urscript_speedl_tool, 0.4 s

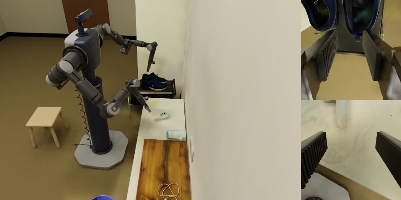R -16 1173 1496, 44 88 18, 37 1 -93, 58. L -26 1148 2150, -20 94 27, -10 25 -96, 30. Camera 1331, 0 59 81, 100 0 0

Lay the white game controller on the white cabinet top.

halt
